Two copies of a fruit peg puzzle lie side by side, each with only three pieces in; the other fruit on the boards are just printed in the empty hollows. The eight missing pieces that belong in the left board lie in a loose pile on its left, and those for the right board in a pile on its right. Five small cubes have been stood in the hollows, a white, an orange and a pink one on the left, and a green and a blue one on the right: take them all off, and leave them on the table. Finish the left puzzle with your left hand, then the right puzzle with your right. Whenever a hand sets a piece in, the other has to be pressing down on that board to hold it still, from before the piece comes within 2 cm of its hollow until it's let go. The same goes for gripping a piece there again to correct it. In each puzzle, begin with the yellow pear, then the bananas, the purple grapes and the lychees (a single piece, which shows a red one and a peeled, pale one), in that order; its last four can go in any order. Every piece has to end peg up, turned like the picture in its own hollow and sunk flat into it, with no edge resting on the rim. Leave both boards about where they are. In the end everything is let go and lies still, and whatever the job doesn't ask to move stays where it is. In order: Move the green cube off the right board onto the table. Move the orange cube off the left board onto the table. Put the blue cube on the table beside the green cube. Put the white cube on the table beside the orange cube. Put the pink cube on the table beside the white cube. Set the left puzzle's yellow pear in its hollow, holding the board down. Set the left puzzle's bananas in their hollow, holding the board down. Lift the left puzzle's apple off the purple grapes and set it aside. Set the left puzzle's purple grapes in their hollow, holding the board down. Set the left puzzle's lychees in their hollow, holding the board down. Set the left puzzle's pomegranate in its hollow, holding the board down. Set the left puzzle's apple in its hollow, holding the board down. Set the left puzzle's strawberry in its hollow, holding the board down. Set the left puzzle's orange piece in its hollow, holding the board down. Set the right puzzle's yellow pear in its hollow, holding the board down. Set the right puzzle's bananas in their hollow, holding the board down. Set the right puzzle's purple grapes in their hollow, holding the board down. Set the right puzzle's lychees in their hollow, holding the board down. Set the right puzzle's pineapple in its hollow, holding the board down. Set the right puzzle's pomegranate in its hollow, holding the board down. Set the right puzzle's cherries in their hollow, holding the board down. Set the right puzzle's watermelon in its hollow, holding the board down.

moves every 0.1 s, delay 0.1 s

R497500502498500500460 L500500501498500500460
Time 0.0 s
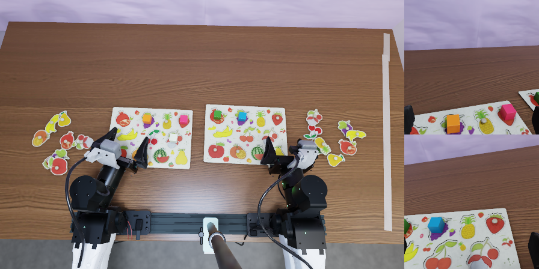C573 R565663295499525597599514497096 L455656297531509595595492470096

R495500504495500499460 L500500503496500501460
R482500514484499497473 L500500509486500502472
R471493524477500496494 L500493514479499504492
R458483537469501496500 L501486522470498506500
R455479546465505496500 L501487527464497508500
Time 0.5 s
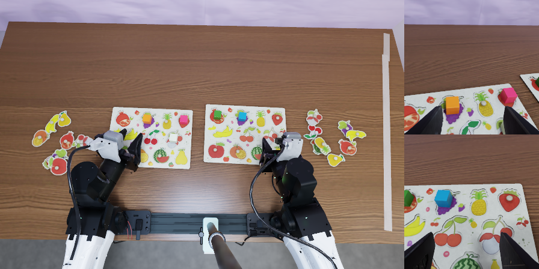C573 R556669297494551586600508502051 L456659300531530590595487472051

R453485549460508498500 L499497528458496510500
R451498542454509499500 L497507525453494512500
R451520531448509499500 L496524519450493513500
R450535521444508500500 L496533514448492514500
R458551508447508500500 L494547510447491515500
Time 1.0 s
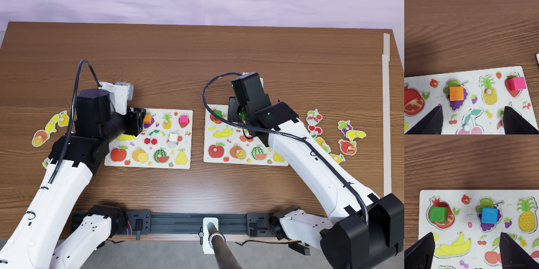C573 R532666323499588548600504495051 L457659316521577560598486484050

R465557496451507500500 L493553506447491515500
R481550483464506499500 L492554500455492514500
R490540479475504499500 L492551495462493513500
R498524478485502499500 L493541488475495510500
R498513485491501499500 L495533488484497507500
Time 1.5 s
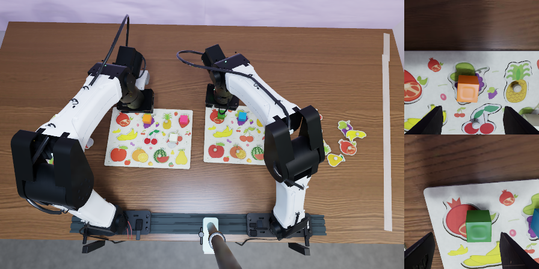C573 R521686329500600506599501487051 L457681324504599509600496498050

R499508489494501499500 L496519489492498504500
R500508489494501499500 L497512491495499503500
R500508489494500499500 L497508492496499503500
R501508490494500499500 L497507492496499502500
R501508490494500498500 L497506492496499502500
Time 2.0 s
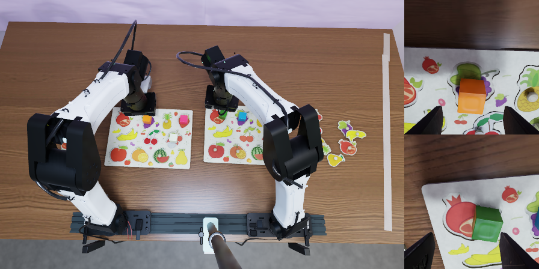C573 R520686329499600505599501486051 L456687323501600502600499500050

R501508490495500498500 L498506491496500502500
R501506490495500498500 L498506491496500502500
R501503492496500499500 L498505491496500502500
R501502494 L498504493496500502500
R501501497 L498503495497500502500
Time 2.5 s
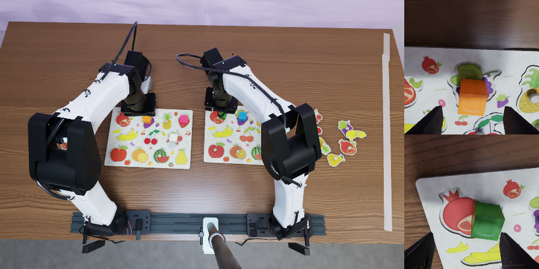C573 R520688327500600501599500486051 L456688323501600502600499500050

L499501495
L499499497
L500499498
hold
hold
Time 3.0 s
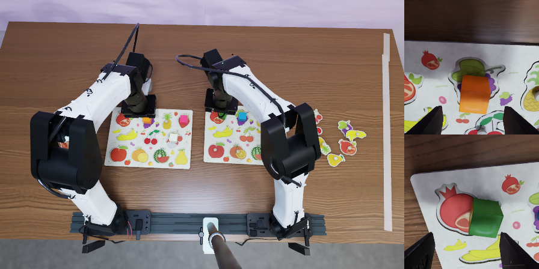C573 R521688326501600500599499486051 L456689321499600499600501500050

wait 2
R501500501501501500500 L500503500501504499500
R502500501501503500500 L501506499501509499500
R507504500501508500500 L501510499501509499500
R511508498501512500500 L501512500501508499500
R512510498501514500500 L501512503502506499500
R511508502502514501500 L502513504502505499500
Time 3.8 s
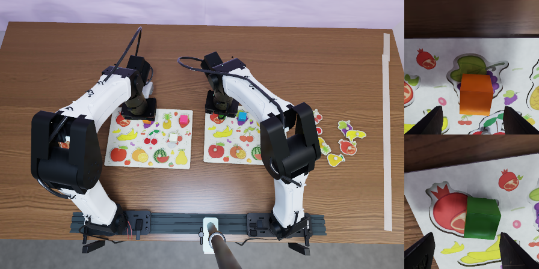C573 R522692323502600497598497478051 L455691320499600498600501494050

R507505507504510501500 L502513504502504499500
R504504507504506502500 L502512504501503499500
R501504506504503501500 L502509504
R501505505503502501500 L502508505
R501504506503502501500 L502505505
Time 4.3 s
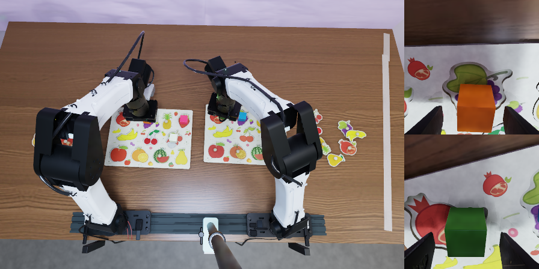C573 R524695324502600498596498471051 L456695320499600498600501493050

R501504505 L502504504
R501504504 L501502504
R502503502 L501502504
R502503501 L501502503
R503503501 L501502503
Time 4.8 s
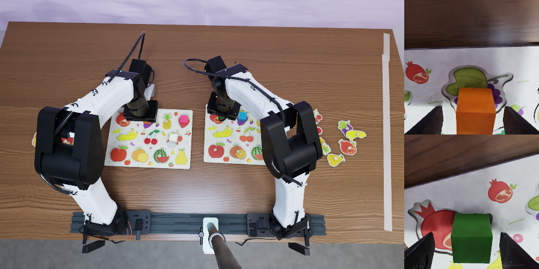C573 R523695325501600500595499470051 L456695321499600498600501492050

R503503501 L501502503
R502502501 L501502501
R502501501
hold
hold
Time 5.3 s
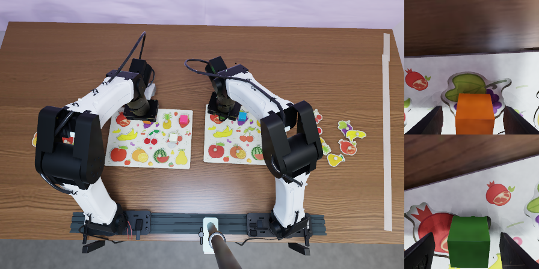C573 R524696325501600500595499469051 L456696322499600499600501491050

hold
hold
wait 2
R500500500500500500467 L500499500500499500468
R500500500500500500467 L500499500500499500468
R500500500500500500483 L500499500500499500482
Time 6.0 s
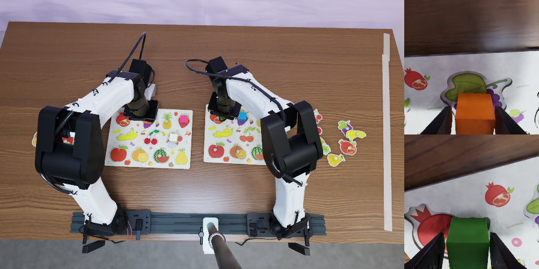C573 R524696325501600500595500469030 L456696321499600499600501490030

R500500500500500500494 L500499500500500500494
R500500500500500500495 L500499500500500500494
R500500500500500500495 L500499500500500500494
R500494500500500500504 L500494500500500500504
R500488500 L500488500
R500469501 L500468501
R500450502 L499449502
R507446513 L494445515
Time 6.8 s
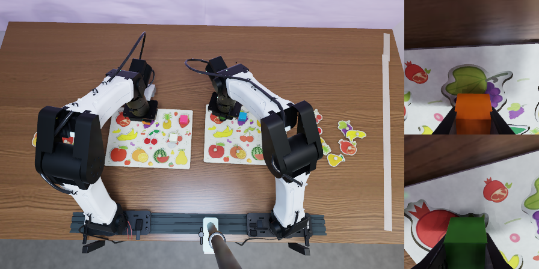C573 R524694325501600499595499469024 L456694320499600497600501490024

R515450521 L488450524503499500500
R530472533 L477476536
R539494541 L467500545
R536523537497497499500 L467528541496501501500
R529540529496495498500 L473540533496503501500
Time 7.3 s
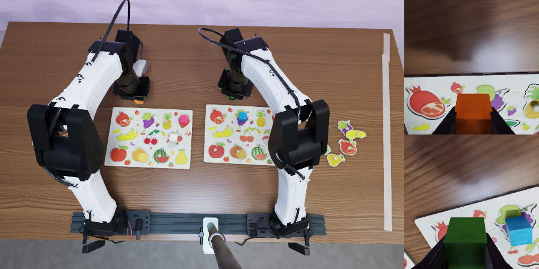C573 R533683339499600503593502465024 L450682336500600502600501493024

R514538516497494499500 L485537518498504500500
R502530513501494500500 L493530515502503500500
R495515512504494501500 L497518513504502500500
R495507510505496501500 L497512510504502500500
R496504506503496501500 L497507506
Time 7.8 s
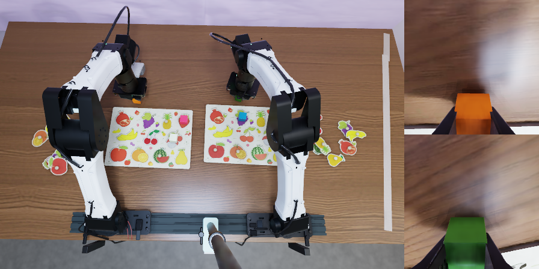C573 R540696343501600497594498466024 L445696341499600498600500492024

R497502504502497500500 L497504504
R497502504502497500519 L497502503501501500518
R497502504502497500519 L497502502501500500518
R497502503502497500512 L497502502501500500512
R497502501501497500500 L497502502
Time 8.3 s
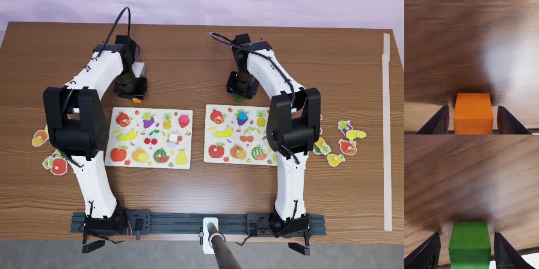C573 R539697345500600499594499466042 L445696342499600499600501491041

R498501500 L497502501
R497500501 L497501501
R498494501 L497495500
R498489500 L498489501
R498470500 L499469501
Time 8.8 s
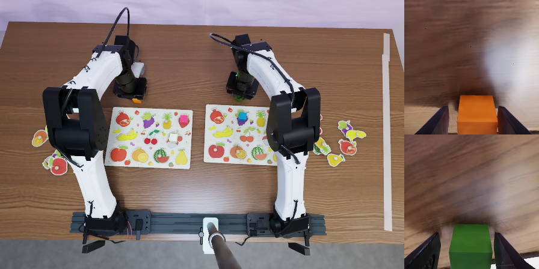C573 R539697345500600500595500468042 L445697342499600499600501491041

R498451500 L500450501
R499444495501498500500 L505444498
R501447485501496500500 L509446490
R505462462499492499508 L525460469500499500509
R506472448500488500508 L539471456500498500509
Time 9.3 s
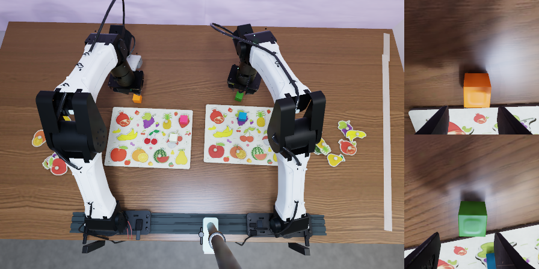C573 R539686344500600499595500470044 L445686342499600499600501491043

R506486446501487500505 L557481441500498500505
R504496458505487501500 L565486439
R501505481507490502500 L565488442504498500500
R499510496507493502500 L563489446506497499500
R497506508508496502500 L552496457506497498500
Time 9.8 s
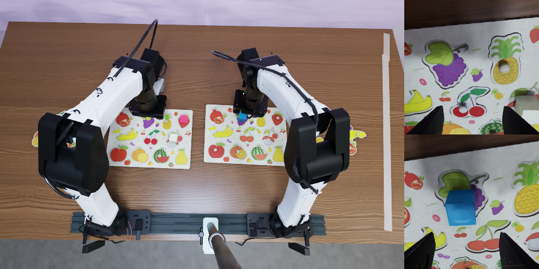C573 R543687322502600493598497483050 L466682316497600494599502486049

R496501510507498502500 L542503466505497498500
R497496508506499501500 L527510482505496498500
R497493507505499501500 L515513494505495498500
R498492504503499501500 L509508502505496498500
R498492502 L507503505505497498500
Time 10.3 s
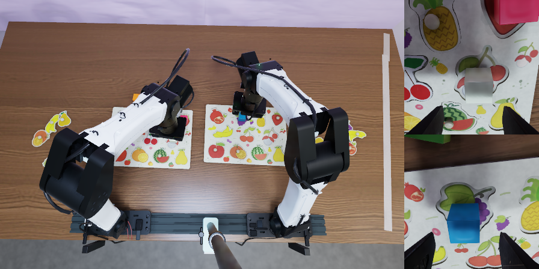C573 R542690324501600498599499485050 L479687303497600496599502485049

R498492502 L506499505504498498500
R498492502 L504498502503498499500
R499492502 L503497500
R499492502 L503497500
R499493502 L502496500
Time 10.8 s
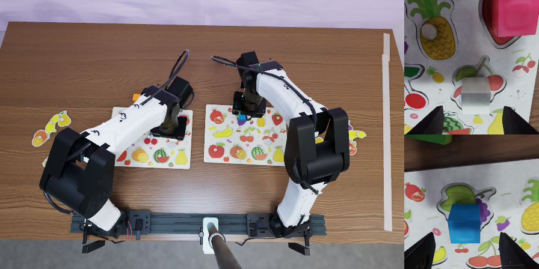C573 R542690324501600498599499485050 L480688305499600499599501487049

R499494501 L502496499
R499496501 L502496499
L502496499
L502496500
L500496501
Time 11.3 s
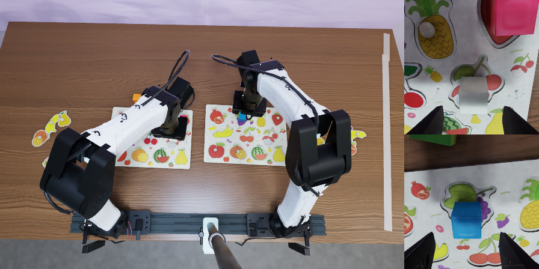C573 R542688324500600500599500486050 L480688304499600499599501488049

L500497501
L499498501
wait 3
R500505498500502500500 L499504499500499500500
R500509497 L498508497500498500500
R500513497500503500500 L498512496
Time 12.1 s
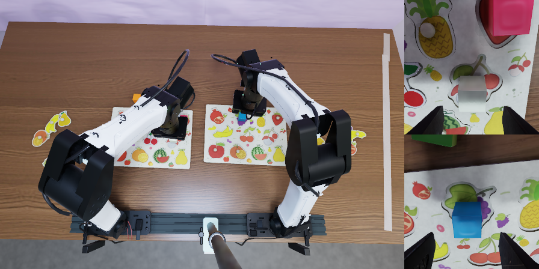C573 R542688324500600500599500486050 L480688304499600500599501489049

R500517496 L499514498
R500519497 L501513502
R500520498 L502513504
R500520498 L502514503
R501521498 L501515502
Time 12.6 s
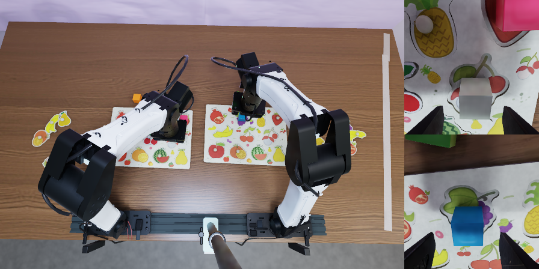C573 R542690324500600501599500485050 L480691303500600500599500490049

R501520497 L501515502
R501520497498502499500 L501514502
R501519496497502499500 L500513501
R501519495496502499500 L500512499497499501500
R501518494496502499500 L499511499497499502500
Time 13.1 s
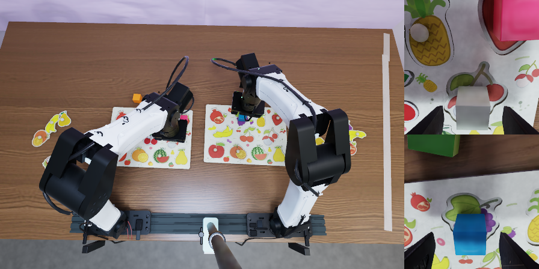C573 R541692325499600503599501485050 L480693304501600502599499490049

R501517494496502499500 L499511499497499502500
R501515494497502499500 L500508499
R501515495497501499500 L501503501
R502514494497501499500 L501500502
R501510496
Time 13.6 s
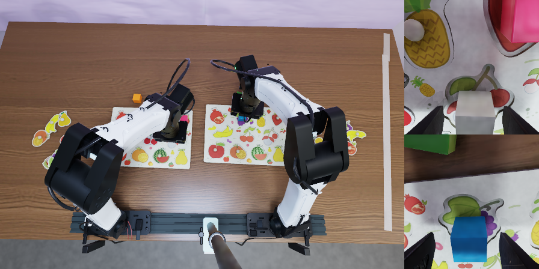C573 R542695324500600501599500484050 L480696303499600499600501491049

R501504498
hold
hold
hold
hold
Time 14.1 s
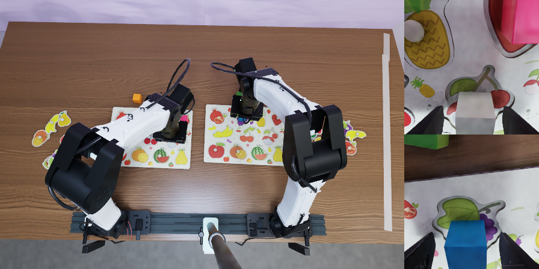C573 R542696324500600500599500483050 L480696303499600499600501491049

hold
hold
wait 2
R500499500500500500468 L500500500500500500469
R500499500500500500468 L500500500500500500469
R500499500500500500483 L500500500500500500482
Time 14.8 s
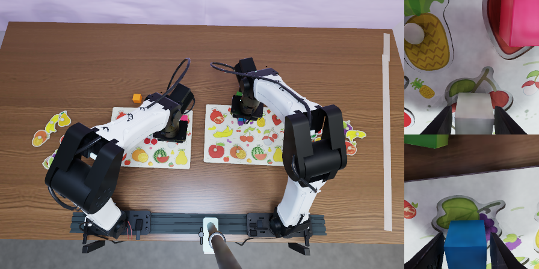C573 R542696324500600500599500483030 L480696304499600499600501491030

R500499500500500500494 L500500500500500500494
R500499500500500500494 L500500500500500500494
R500499500500500500494 L500500500500500500494
R500495500500500500504 L500493500500500500504
R500491500 L500487500
R500474500 L499468500
R500458502 L498450499
R503449510 L491449509
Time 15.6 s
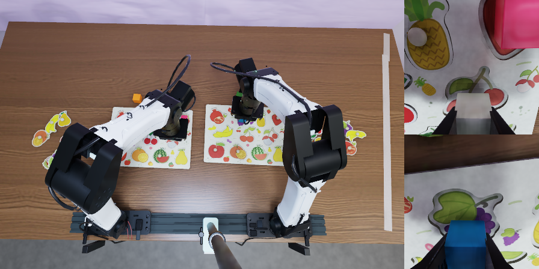C573 R542694323501600497599499483025 L481690305499600499600501491024

R506446515503500501500 L483455519500498500500
R516463525 L467475537
R525481533 L454490553497498502500
R531505540 L449508564496501502500
R532526541497499499500 L450518566496504502500
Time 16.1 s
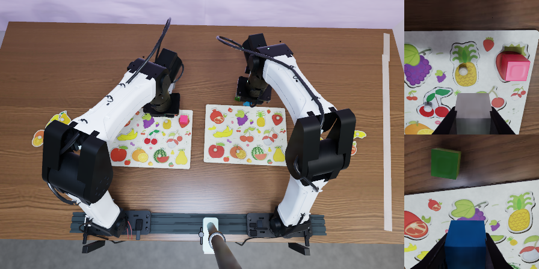C573 R545680334499600503598501482025 L474679322501600503600499496024

R523538529496497499500 L460529552496507501500
R516539521498496499500 L469536539497508501500
R508531514500496500500 L482538517497508500500
R504525513503497500500 L491537508498506500500
R502517511504498500500 L496524505501504499500
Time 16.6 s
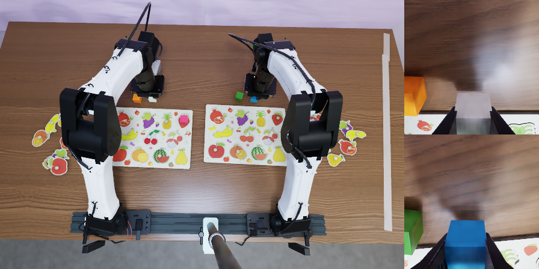C573 R553694342500600498598499482025 L460693341499600499600501493024

R502513507503498500500 L497517502501503499500
R503509505 L496510500
R503505504 L496506499
R503504503500499500518 L496505498499501499518
R503504502500499500518 L496505496498501500518
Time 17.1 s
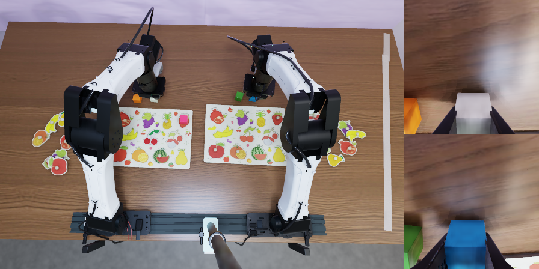C573 R553696343500600500598500483027 L461696343499600501600501491027

R503505502500499500512 L495505496498501500512
R502505502 L495505496
R502504502 L495505496
R502505502 L495505496
R502498502 L496500496
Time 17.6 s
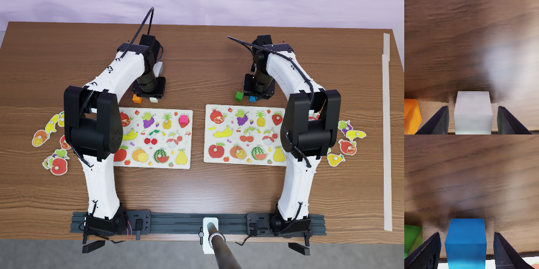C573 R553696343500600500599500483041 L461696343499600501600501491041

R502492502 L496494496
R501470502 L498474497
R501450502 L499455497
R501446495 L505447496500498499500
R502451483 L510448492501497499500
